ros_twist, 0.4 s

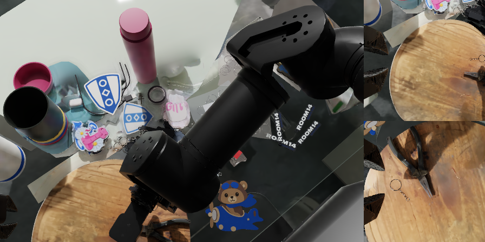R 280 29 68, -3 9 -100, 93 36 0, 40. L 427 292 150, -14 -22 -97, -84 55 -1, 23. Camera 183 33 976, 22 -17 -96, -61 -79 0

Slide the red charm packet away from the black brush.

right_twist: {linear: {x: -0.015, y: -0.143, z: 0.000}, angular: {x: -0.02, y: -0.05, z: -0.23}}
right_gripper: {position: 0.062}
left_twist: {linear: {x: 0.000, y: 0.000, z: 0.000}, angular: {x: 0.00, y: 0.00, z: 0.00}}
left_gripper: {position: 0.024}
